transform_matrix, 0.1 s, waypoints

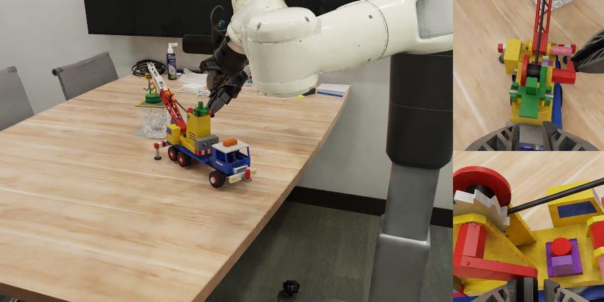R 534 -94 137, 33 69 -64, 76 -59 -26, 12. L 469 30 251, 54 -34 -77, -52 -85 1, 14. Camera 47 1043 529, 33 -86 -38, -93 -36 -1
right matrix: 0.558 0.763 0.325 0.534 0.407 -0.594 0.694 -0.094 0.723 -0.255 -0.642 0.137; gripper: 0.012
left matrix: 0.660 -0.521 0.541 0.469 -0.398 -0.854 -0.335 0.030 0.637 0.006 -0.771 0.251; gripper: 0.014

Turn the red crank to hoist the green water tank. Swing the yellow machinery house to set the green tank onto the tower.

right matrix: 0.557 0.764 0.325 0.535 0.407 -0.593 0.695 -0.093 0.724 -0.255 -0.641 0.138; gripper: 0.022
left matrix: 0.646 -0.525 0.554 0.461 -0.400 -0.851 -0.341 0.035 0.650 -0.001 -0.760 0.267; gripper: 0.030
